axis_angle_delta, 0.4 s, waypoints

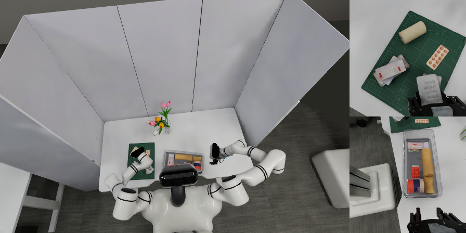R 260 -257 170, 8 33 -94, 97 -23 1, 41. L 297 216 70, 16 10 -98, 46 -89 -1, 47. Camera -110 15 1469, 50 -3 -86, -11 -99 -2

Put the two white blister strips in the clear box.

right position: 0.0 0.0 0.0; rotation: 0.83 0.55 0.10 0.1; gripper: 4.0
left position: 2.1 -10.3 5.0; rotation: 0.20 0.04 -0.98 21.0; gripper: 3.6
